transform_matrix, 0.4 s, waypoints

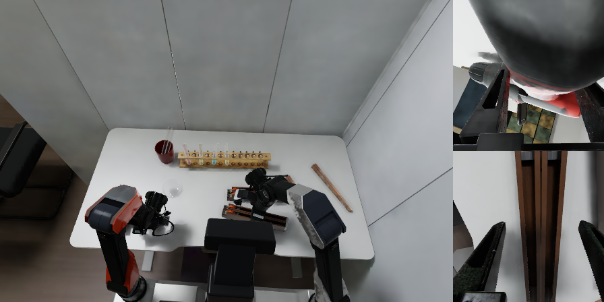R 283 -84 80, 3 21 -98, 99 -17 0, 64. L 235 377 31, 29 53 -80, -94 1 -33, 53. Camera -92 4 1042, 56 3 -83, 8 -100 1
right matrix: 0.167 0.985 0.033 0.283 0.963 -0.170 0.210 -0.084 0.212 -0.003 -0.977 0.080; gripper: 0.064
left matrix: 0.165 -0.943 0.288 0.235 -0.848 0.014 0.530 0.377 -0.504 -0.331 -0.798 0.031; gripper: 0.053

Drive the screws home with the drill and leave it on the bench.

right matrix: 0.167 0.985 0.034 0.283 0.963 -0.170 0.210 -0.084 0.213 -0.003 -0.977 0.076; gripper: 0.065
left matrix: 0.154 -0.951 0.270 0.230 -0.840 0.018 0.542 0.379 -0.520 -0.310 -0.796 0.031; gripper: 0.070
